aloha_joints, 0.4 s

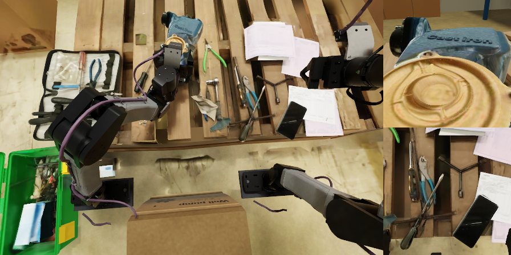R joints -14 74 92 -79 -5 -12, 273 -360 325, 50 -3 -87, -1 -100 3, 90. L joints -40 123 61 56 -27 -3, 475 11 162, 97 -23 -9, -23 -97 0, 86. Camera 50 2 722, 24 -4 -97, -6 -100 3
[-0.700, 2.145, 1.073, 0.974, -0.463, -0.044, 0.97, -0.237, 1.284, 1.598, -1.370, -0.092, -0.218, 1.00]

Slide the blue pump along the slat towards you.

[-0.774, 2.122, 0.976, 1.023, -0.498, -0.040, 0.51, -0.237, 1.284, 1.598, -1.370, -0.092, -0.218, 1.00]
